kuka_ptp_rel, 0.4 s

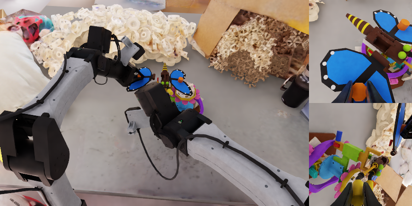R joints 49 85 73 -31 30 -79, 332 25 243, 80 16 -58, 51 35 79, 12. L joints -3 101 94 -44 35 25, 448 110 247, 49 -60 -63, -70 -71 12, 16. Camera -66 -12 752, 62 8 -78, 13 -99 0

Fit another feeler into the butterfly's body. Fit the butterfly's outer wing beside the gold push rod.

R: GRIP(0.0)
L: PTP_REL {A1 -1.11, A2 1.38, A3 0.37, A4 1.00, A5 -1.69, A6 -0.99}
L: GRIP(0.0)
